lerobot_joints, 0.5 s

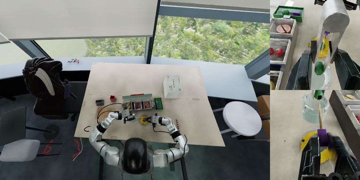R joints -28 -61 29 -5 34 -1 54, 259 -82 78, 13 88 -47, 99 -7 15, 12. L joints -46 59 -23 -19 -52 44 -46, 266 25 139, 12 -89 -45, -98 -17 8, 28. Camera 62 0 1050, 43 2 -90, 3 -100 -1
{"right_j1.pos": -28.4, "right_j2.pos": -61.4, "right_j3.pos": 29.4, "right_j4.pos": -4.9, "right_j5.pos": 33.8, "right_j6.pos": -1.4, "right_j7.pos": 54.1, "right_grip.pos": 15, "left_j1.pos": -45.5, "left_j2.pos": 59.2, "left_j3.pos": -23.0, "left_j4.pos": -18.8, "left_j5.pos": -51.6, "left_j6.pos": 43.7, "left_j7.pos": -46.3, "left_grip.pos": 34}

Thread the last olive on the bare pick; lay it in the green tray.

{"right_j1.pos": -30.6, "right_j2.pos": -60.1, "right_j3.pos": 30.7, "right_j4.pos": -7.0, "right_j5.pos": 33.4, "right_j6.pos": 2.1, "right_j7.pos": 52.5, "right_grip.pos": 0, "left_j1.pos": -50.6, "left_j2.pos": 57.7, "left_j3.pos": -27.8, "left_j4.pos": -8.5, "left_j5.pos": -45.3, "left_j6.pos": 35.1, "left_j7.pos": -60.5, "left_grip.pos": 22}
